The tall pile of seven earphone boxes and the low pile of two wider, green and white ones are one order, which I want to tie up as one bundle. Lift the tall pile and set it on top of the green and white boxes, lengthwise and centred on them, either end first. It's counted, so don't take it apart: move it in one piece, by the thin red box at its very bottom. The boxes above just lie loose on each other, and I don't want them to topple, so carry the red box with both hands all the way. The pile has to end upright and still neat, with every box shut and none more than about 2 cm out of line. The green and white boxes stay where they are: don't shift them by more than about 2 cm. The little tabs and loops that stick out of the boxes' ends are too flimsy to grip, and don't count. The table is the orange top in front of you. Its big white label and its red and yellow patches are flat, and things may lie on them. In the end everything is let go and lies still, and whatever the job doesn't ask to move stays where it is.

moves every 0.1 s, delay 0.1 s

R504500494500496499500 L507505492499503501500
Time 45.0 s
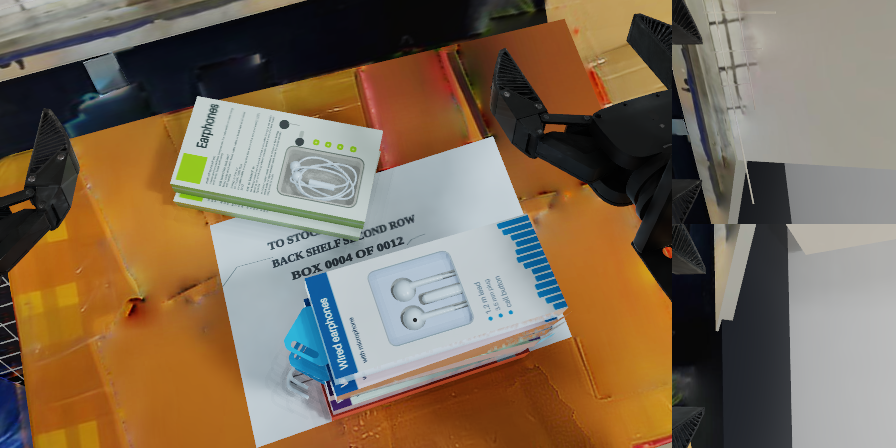C568 R546624346470525592595502531108e585654228 L437621328497522597600502502108e443655206

R508501489499491499500 L513511483498506501500
R516503486499490498500 L516516476497508502500
R518503484499490498500e546483476 L517518474496509502500e479491460
R518505484499490497500e546480474 L517518475496509502500e477488461
R521509486499490496500 L513518475496508503500
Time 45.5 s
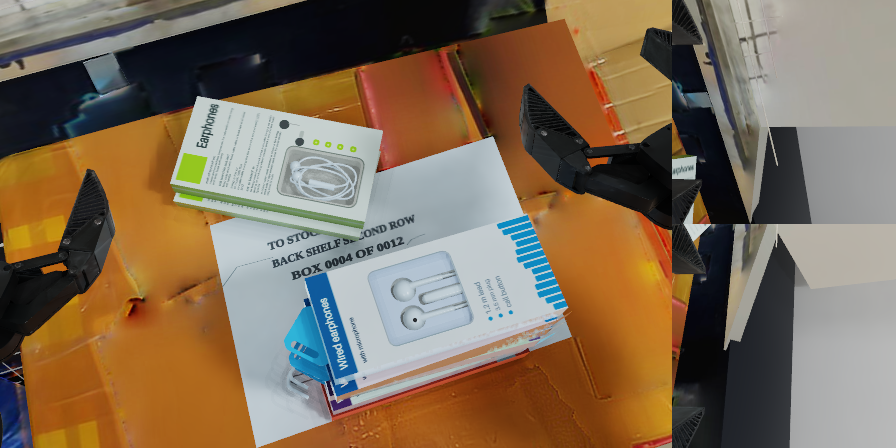C568 R549624340453525585588501548108e598650222 L446627319510526596599504489108e439653193

R517510483498489497500 L519520473496510502500
R516511484498490498500 L518519475496509502500
R515511485498489498500 L517521475495509502500e481478464
R515514484498488497500 L518520475496510502500e478474465
R515512486499490497500e520479481 L515521477496508503500
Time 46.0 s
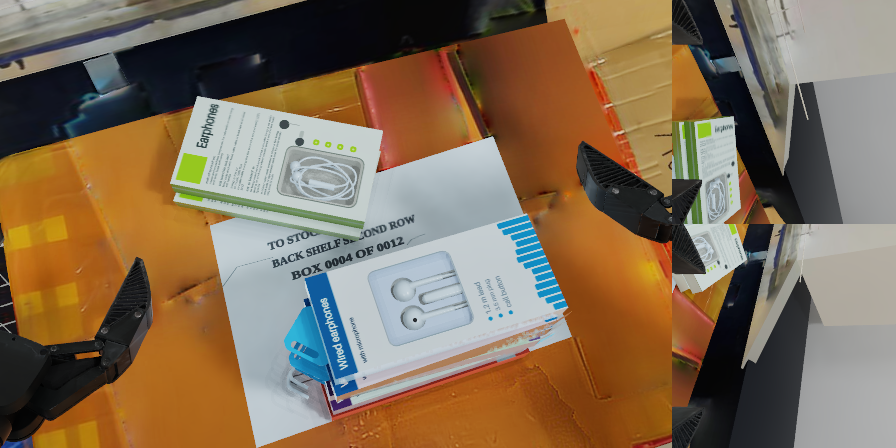C568 R555627331436528572574499567108e612641211 L456635307525532591596506472108e431645175

R513515485498490498500 L517523477495509502500
R511517483498487498500 L521522475496511501500
R511515486498489498500 L516520478496508502500
R510516486498489497500 L518523478495509502500e481477487
R509518485499487497500 L522521478495511502500e478476491
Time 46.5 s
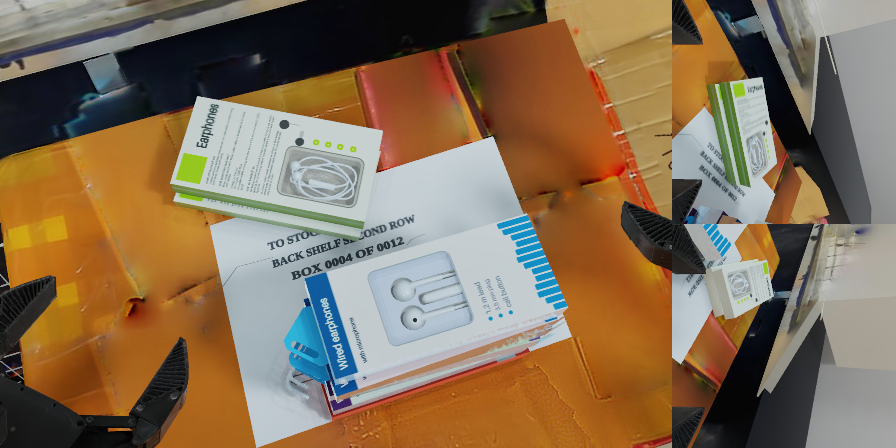C568 R560634323423532555557497582108e620632205 L465645296538538584590507457108e425633162

R508516488499490498500 L517520481495509501500
R504519487498489499500 L517518482496510501500
R502523483498485498500 L520522480495512502500
R503519489498490498500 L515518485496508502500
R500521489498489498500 L516517486497509502500
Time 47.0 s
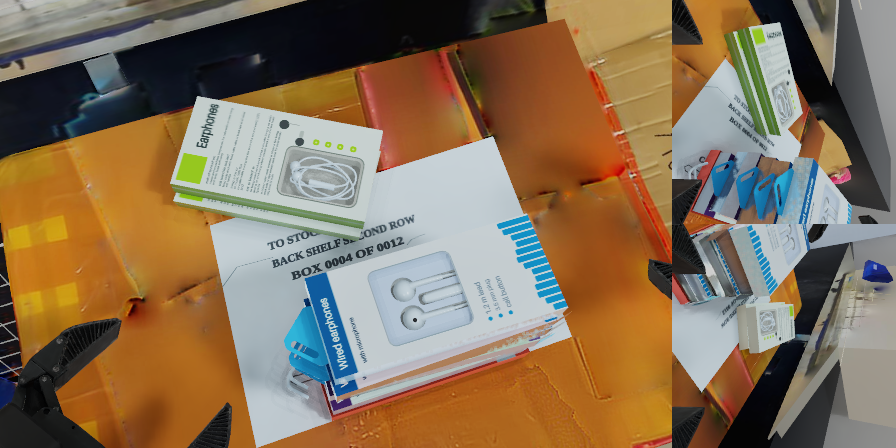C568 R563642316414535536537497593108e624628206 L475654287551545573580506441108e416625161

R497526484498484498500 L521520483496512502500e477489515
R494531485498482498500 L522522484494514502500e474493524
R491532487498482498500 L521520488495514503500
R494520493499490499500 L512511495498508502500
R493516495499492499500 L509508497498507501500
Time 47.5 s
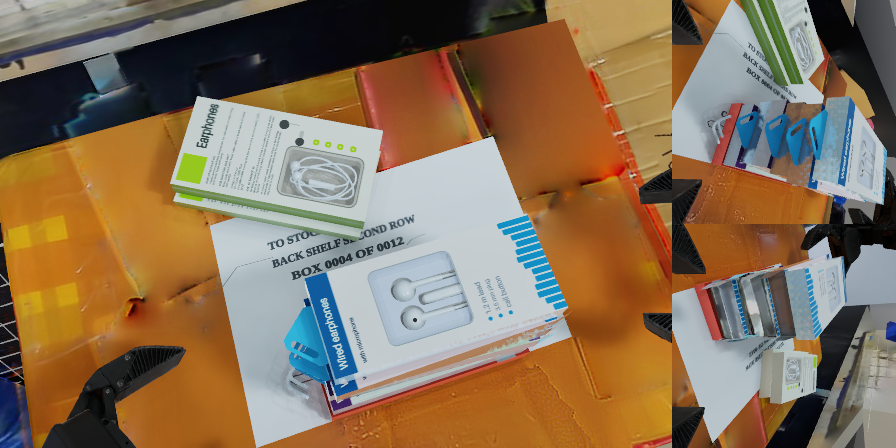C568 R561655308409539510510498599108e627627214 L485664281563552558566503425108e406622169

R490518494499490498500 L510508497497508501500
R490519495499491499500 L510508499498507502500
R492514496500492499500 L508506500499505502500
R495508498500496499500 L504503499499503501500
R496506499500497500500 L503502500499503500500e493498511
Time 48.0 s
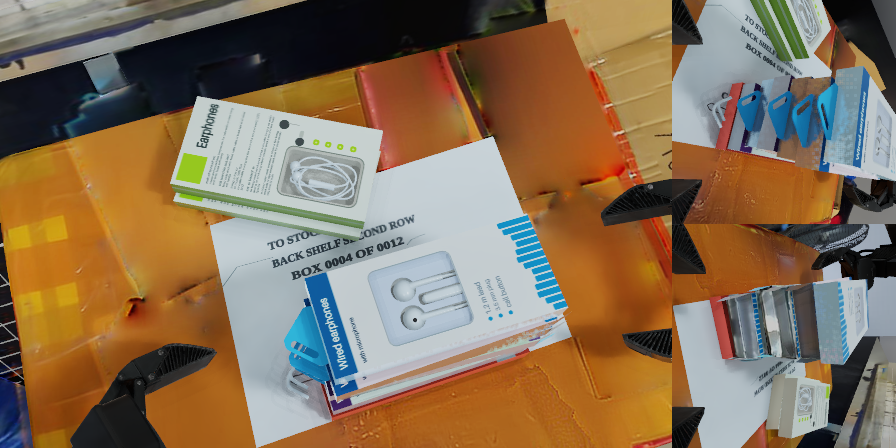C568 R557663306409541496496499600108e627628221 L489667279567555549558502418108e403624177

R495508498500496500500 L504503500499503500500e493498513
R495507498500496499500 L502503502499503501500
R496505499500497499500 L503502501
R496506499500497500500 L502502501500502501500
R496507499499497500500 L503502500499503501500
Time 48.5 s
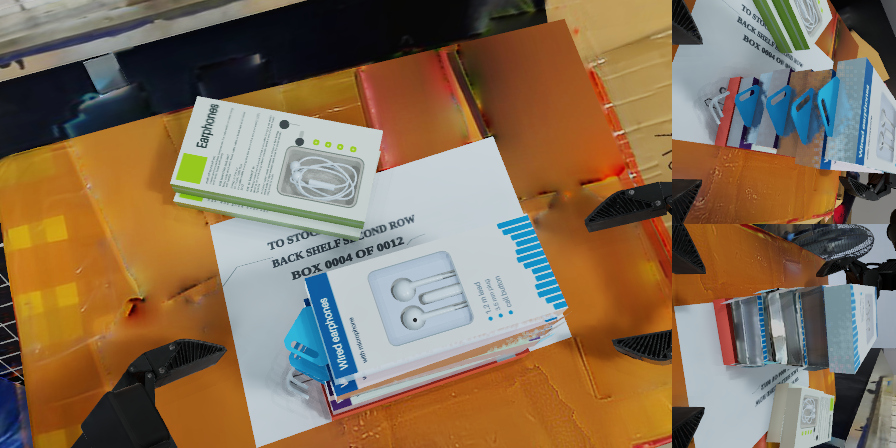C568 R555667305410542491490499599108e627629224 L491668280569556545554500416108e401624181

R496506499499497500500 L502502500
R497503499
hold
hold
hold
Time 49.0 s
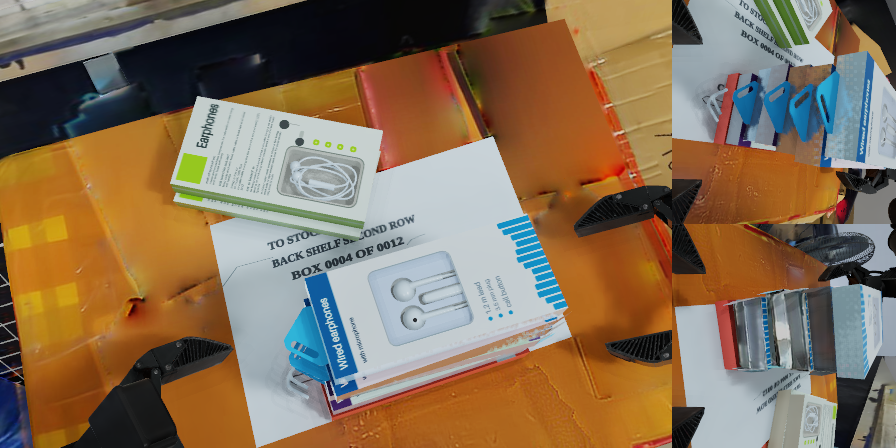C568 R554669304410542488487500599108e626630226 L491668280570557543552500415108e401626184

R491503498501497500492 L507505505499501502500
R482506495500494500492 L514508509498501504500
R475507492500492500493 L521506514498500505500
R474507493500492500500 L522505514498500505500
R481505495500494501500 L518500511
R484504496500496501500e499500510 L515501509500501501500
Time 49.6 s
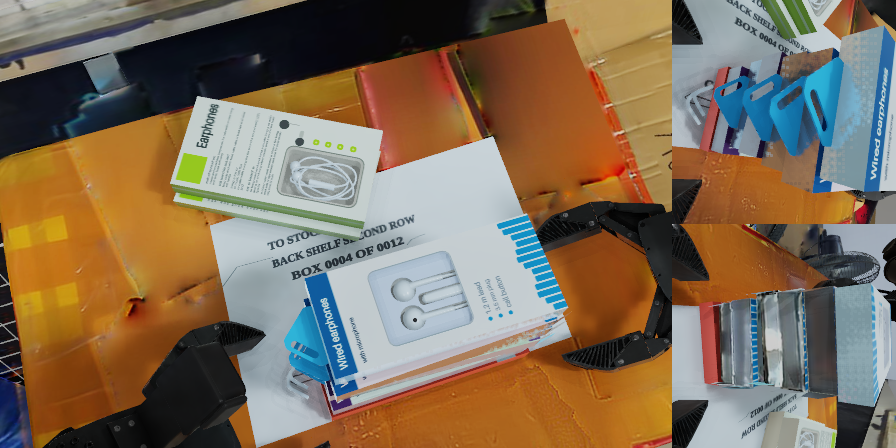C568 R544672301412543478476500597100e623632230 L498673284565565539552499415108e406636197

R485504496500497500500e500499508 L513505508499500502500
R487504496500496499500 L512503508
R489503497 L510502506500500501500
R491502498500498501500 L508502504
R493501498 L507500504
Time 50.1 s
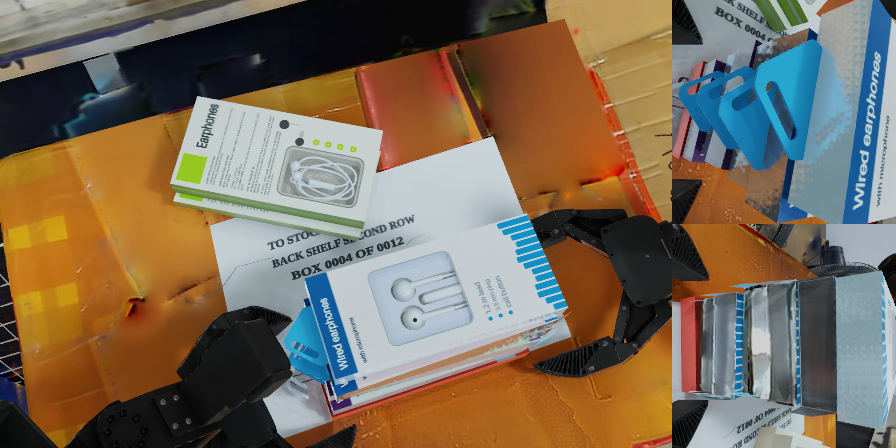C568 R538674299414543474471500596100e622633234 L503675287563567538552500414108e411641205

R494501499 L505501504500500501500e502501511
R493502499 L505502504e502501512
R492502498500499500500 L506501504
R493501498e501498504 L506502502
R496500499e502497503 L504501502
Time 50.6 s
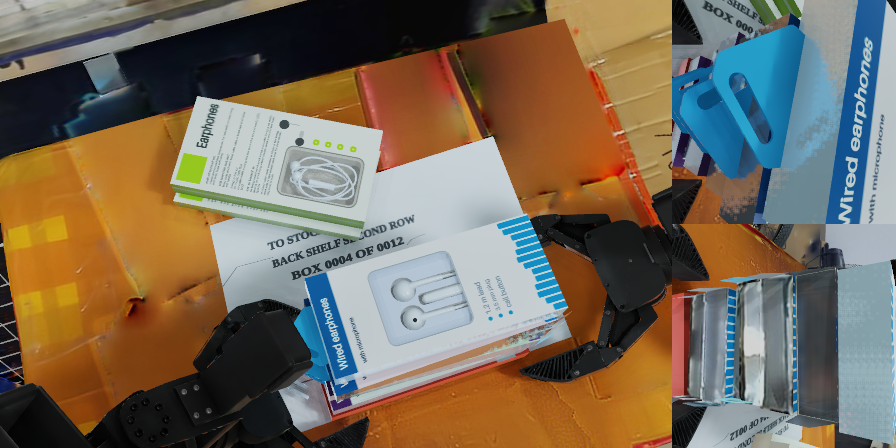C568 R535675298414542472469500595100e621634234 L506677289563568538552500414108e412642209

L502499501
L501499501
hold
L501498501
L501498501
L501498501
L501498501
L501498501
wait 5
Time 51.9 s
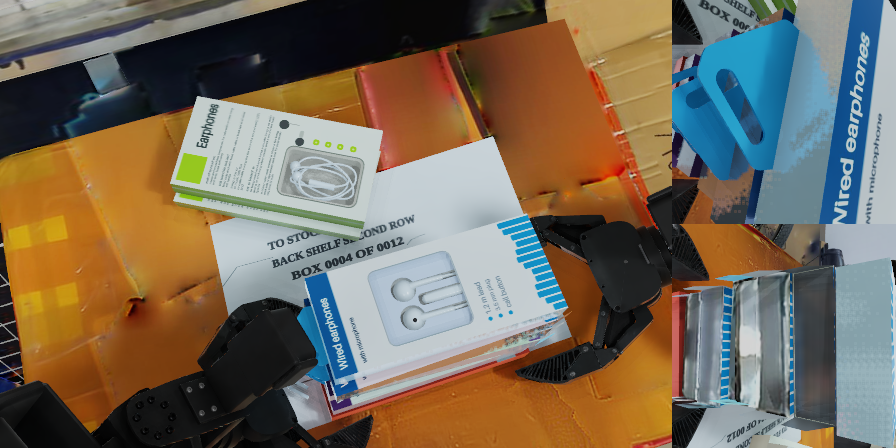C568 R534675297414542472469500595100e621633235 L507677289563568538552500414108e413642209

R500500500500500500465 L500500500499500500466
R500500500500500500465 L500500500499500500466
R500500500500500500470 L500500500500500500470
R500500500500500500484 L500501500500500500484
R500500500500500500483 L500501500500500500489
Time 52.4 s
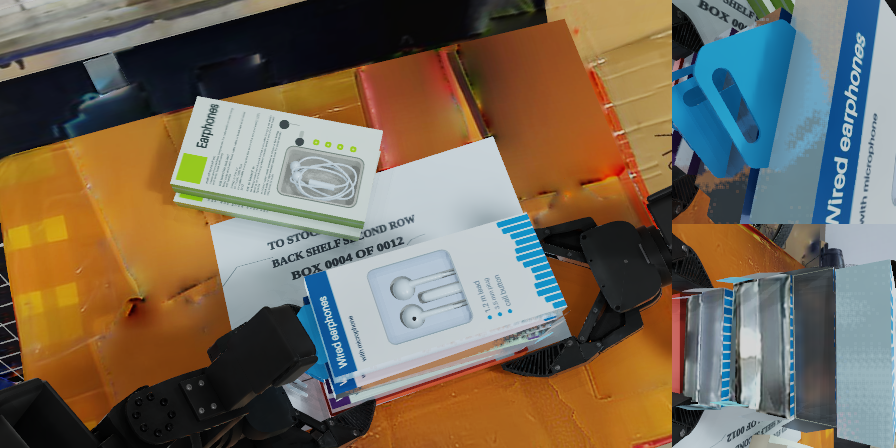C568 R534675298414542472469500595082e622633235 L507676289563568538552500414086e413642210

R500500500500500500483 L500501499500500500489
R500495500 L500497500500500500489
R500491501 L499493500e497497507
R498481504500501500490 L497482506500502500490e496495516
R495472508500503500490 L493473510500503501490
R492466513501504501490 L490467517501504500490
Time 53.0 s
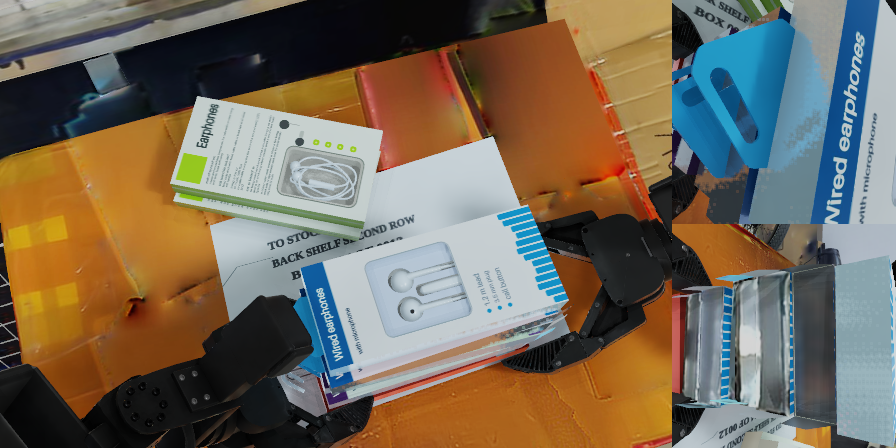C568 R534670298414543473470501595082e623632235 L506672290563568536550499414086e412641214

R489465516501505501490 L488465522501505500490
R489470516502505500490 L488472522501504500490
R491476514502504500490 L489477519501504500490e484478522
R495487507 L494488510e487483513
R499494504 L497496506
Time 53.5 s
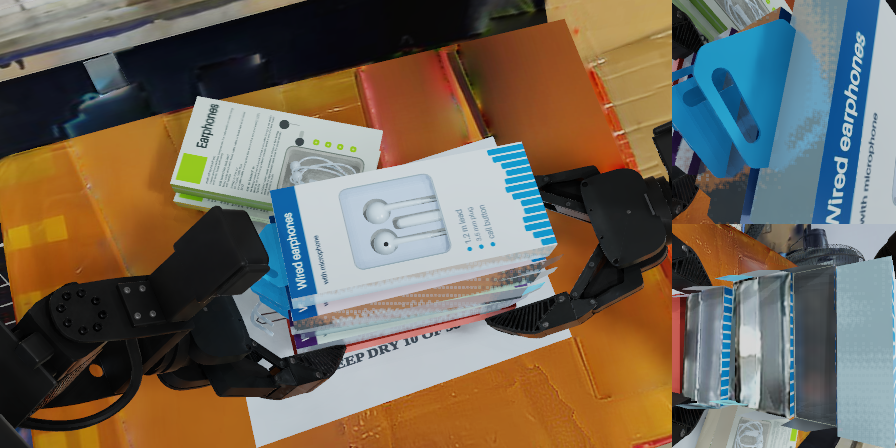C568 R529657304412542479477500597082e624630238 L500658298566568531544499410086e408634226

hold
hold
hold
R497498504500502500490 L496500505500501500490
R495498507 L493500510500502500490
R490498513500505500490 L488500518500504500490
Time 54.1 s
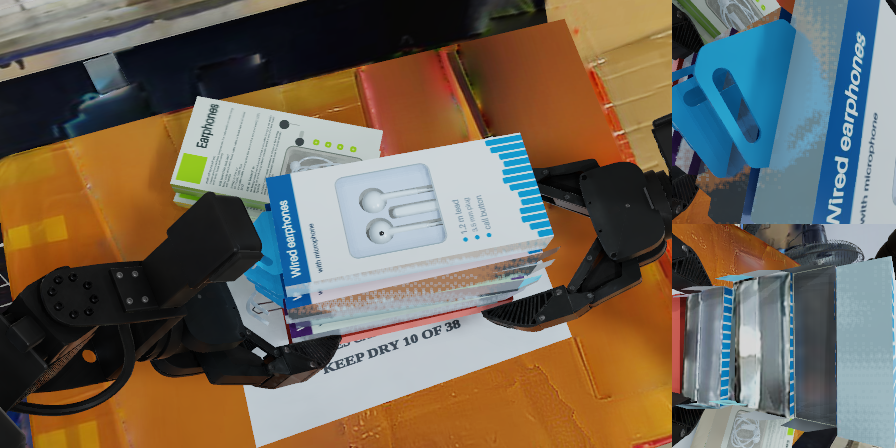C568 R528656306412543481479500598082e624630239 L500657300567568531542499409086e405631228

R486500517500507500490 L484501524500506501490
R483500520501507500490 L481502528500507501490
R482500522501508500490 L480501530500507501490
R485499517500506500490 L484501524500505501490
R485499518500506500490 L484501525500506500490
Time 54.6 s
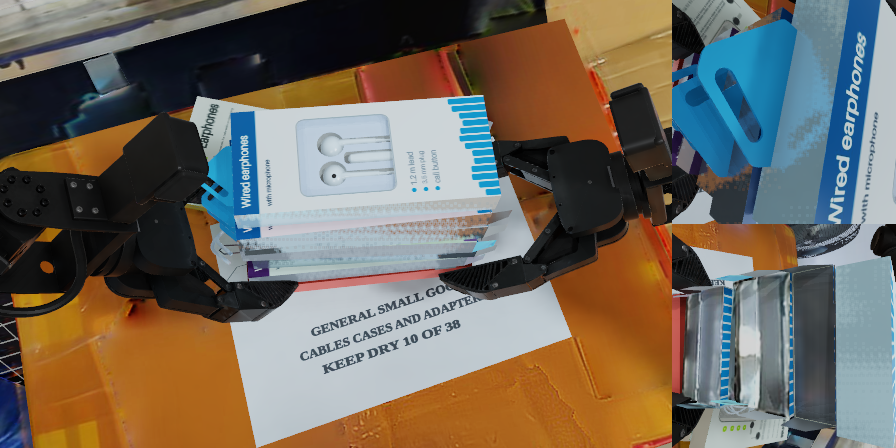C568 R520656314410543492491500600082e620633242 L491657312570568523531500405086e400622233

R482499521500508501490 L482501528500507500490
R483499519501507501490 L482502527499506501490
R483499520501507500490 L483502528499506501490
R481500522500508500490 L482502530500507500490
R485499518501506500490 L486502524500505500490
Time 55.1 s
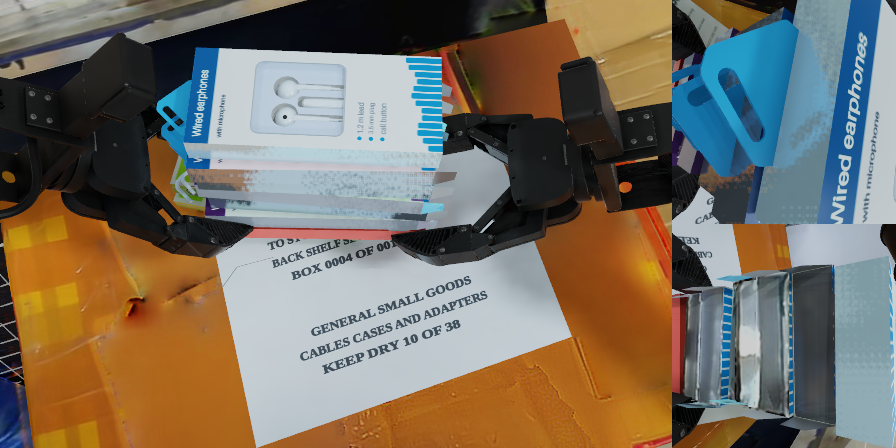C568 R512656324410542503504501600082e614637246 L483657326572568513518500402085e401618241

R487501515501505500490 L488504521500505500490
R487502515500505500490 L489504520500505500490
R489502512500504500490 L490504517499503500490
R491503510501503500490 L492505514499503500490
R493505508500503501490 L494507511
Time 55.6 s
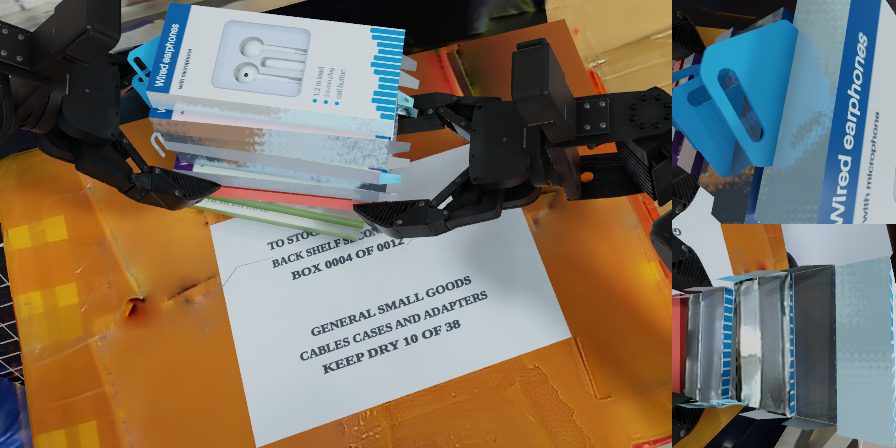C568 R506657331410543511513500599082e608640250 L476659335573568507509500400085e405616248

R494505507500503501490 L495506509500502501490
R496502504 L497504504
R497502502 L499505502
R498505502 L499507501
R498506502 L499508501
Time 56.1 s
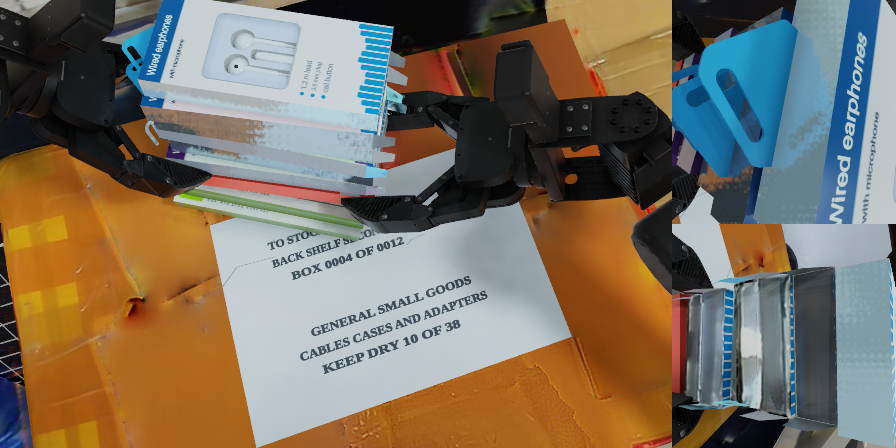C568 R504660333410542514516500599082e606641250 L475661339573568505507501400085e408616251

R498504501 L499506500
R499505501 L500507500
R499506500 L500508500
R499505500 L500507499
R499503499 L501505498
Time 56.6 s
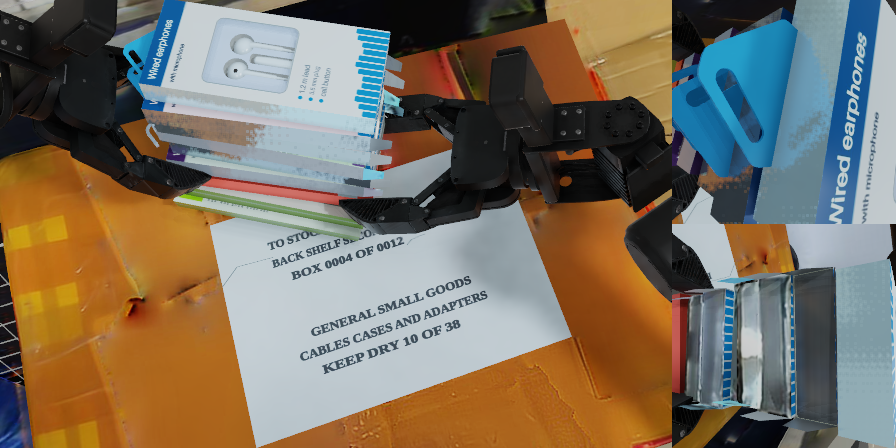C568 R503662334410542514516500599082e605642250 L474663339573568506507501400085e409616252

L501504498
L501503499
L501503499
L501503499
L501503499
L501503499
L501502499
L500502499
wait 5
R500499500500500500527 L500501499499500500523
R500499500500500500527 L500501499499500500523
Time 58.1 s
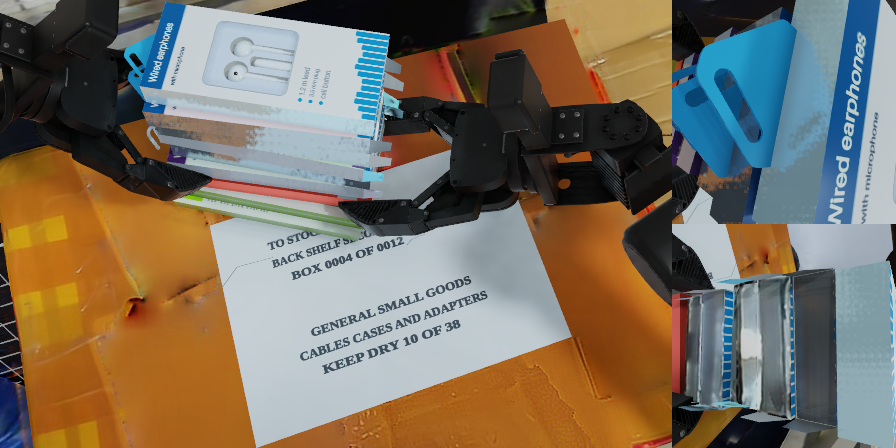C568 R503662333410542515516500599083e605642249 L474664339573568505507500400087e409617251

R501500500500500500523 L500500500500500500519
R502501501500501499511 L500498500500500500509
R510498500 L496495500500496501500
R518494499 L493492500500493502500
R526489499 L486488499501488503500
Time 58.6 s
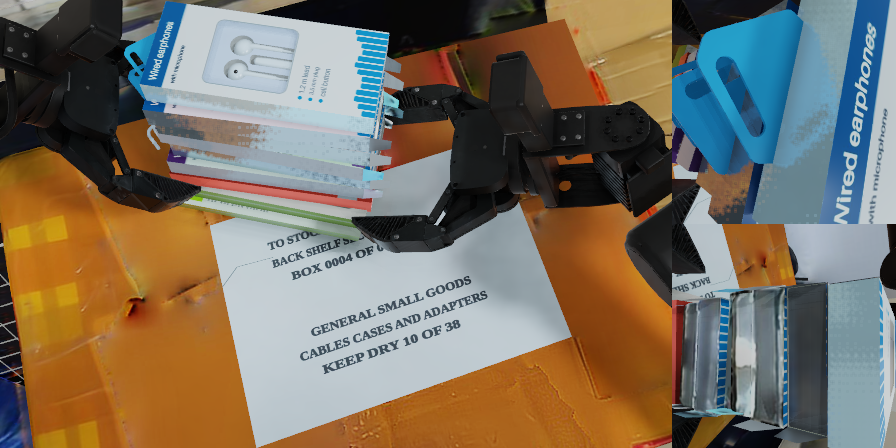C568 R504661332410542514515500599108e606641249 L474664339572569507511499401108e408617250

R528485498 L483486497500484504500
R526483499 L482485494500484504500
R522484500 L484485494500486504500
R516488501 L489489495500491502500
R512490501 L491489496501492501500
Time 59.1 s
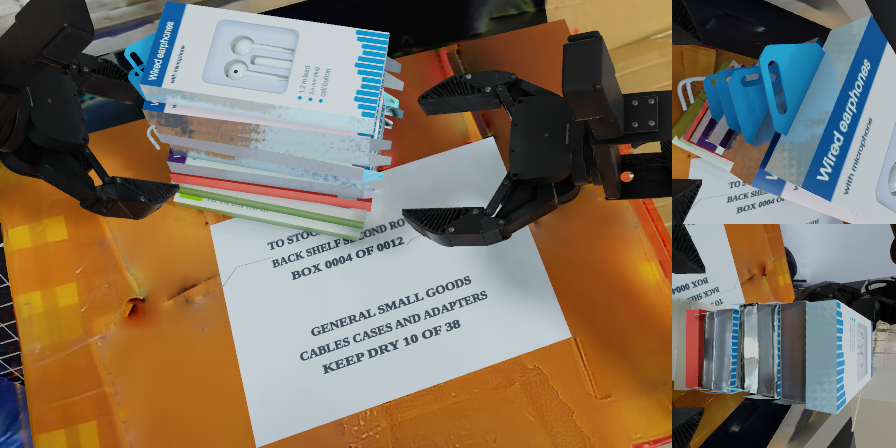C568 R514653331410542514516500599108e613638246 L466660337562574524537499407108e400615242

R510491501 L489491495500491501500
R510491502 L490491496500492501500
R509493501 L493492497500494501500
R508494501 L494492498500496501500
R507495502 L494493498501495501500
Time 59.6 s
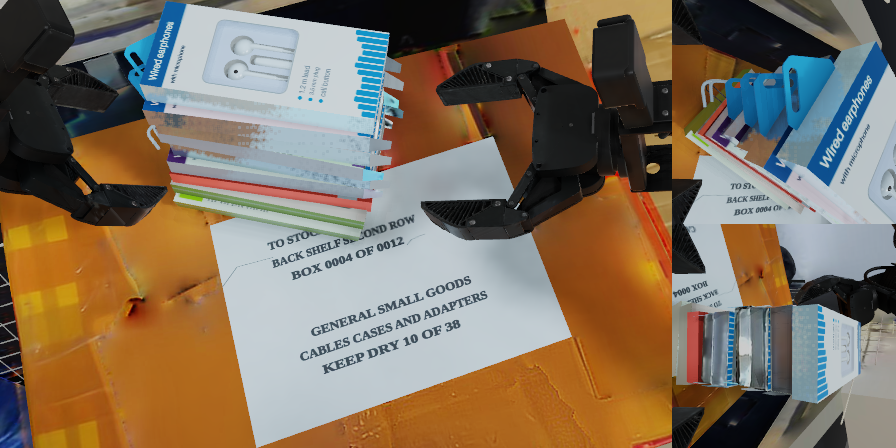C568 R517648330410542514516500599108e615636246 L462657334557576531549499413108e398615239

R507494502 L493493498501495501500
R506493502 L494493497500495500500
R506494502 L495493499500496500500
R505497503 L497495499
R504499503 L499496500
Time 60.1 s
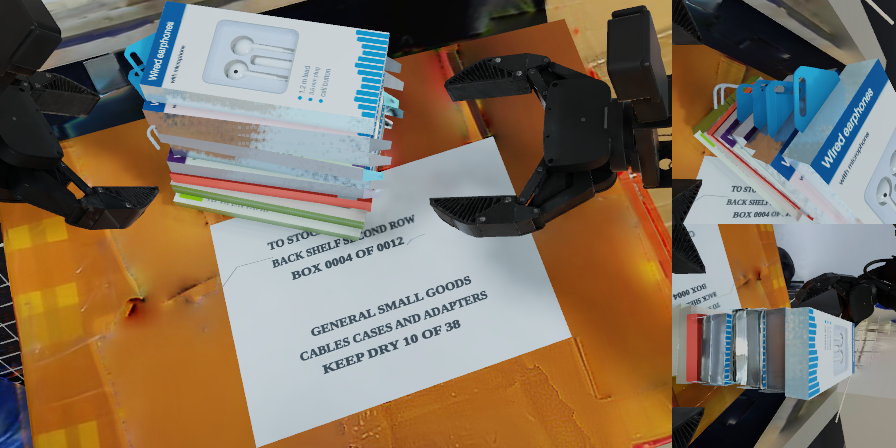C568 R518646330410542514516500599108e616635246 L459656333554577535556499417108e397615237

R503500503 L499497501
R503500503 L499497501
R503500503 L499497501
R503500503 L499497501
R503500503 L499497501
R503500502 L499497501
R502500501 L499498500
L500498500
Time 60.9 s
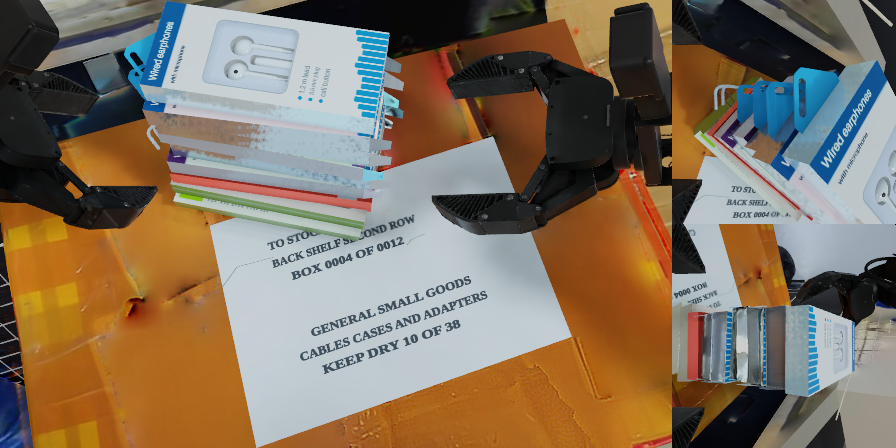C568 R519646330411542515516500599108e616635246 L459655333554577535556499417108e397615237

hold
hold
hold
hold
hold
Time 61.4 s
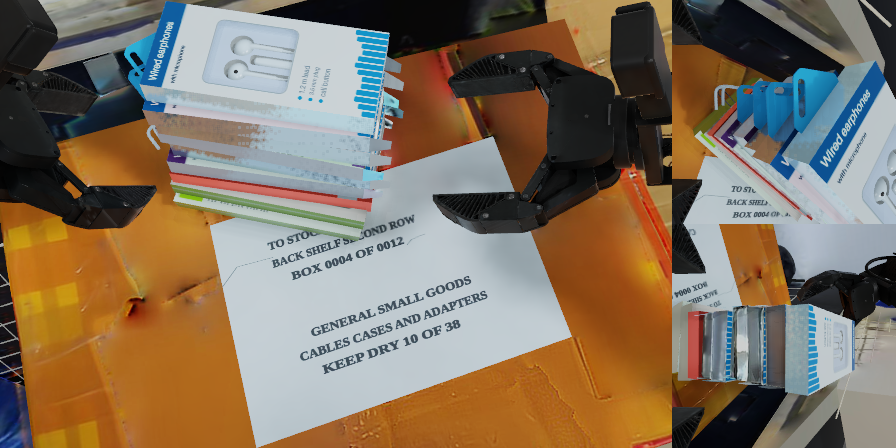C568 R519646331411542515516500599108e616635246 L459655333554577536556500417108e397615237

hold
hold
hold
hold
hold
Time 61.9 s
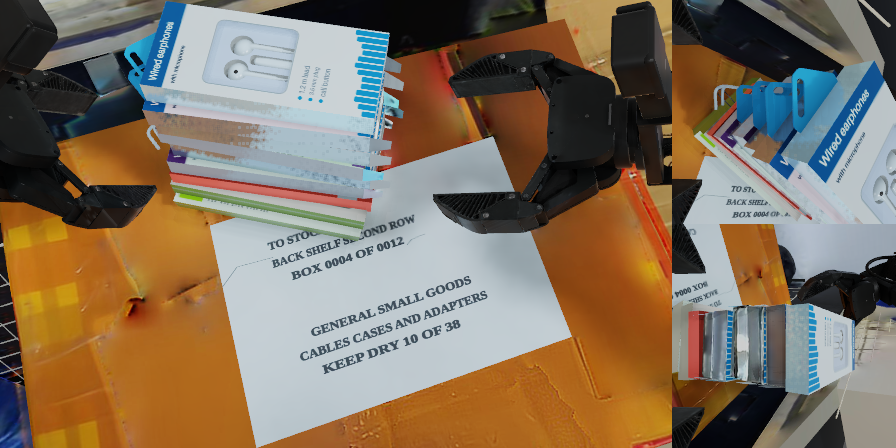C568 R519646331411542515516500599108e616635246 L459655333554577536556500417108e397615237

hold
hold
hold
hold
hold
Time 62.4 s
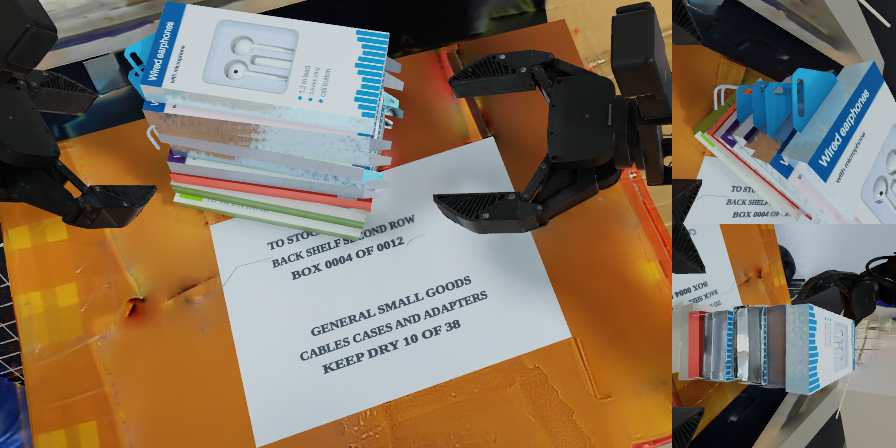C568 R519646331411542515516500599108e616635246 L459655333554577536556500417108e397615237

done
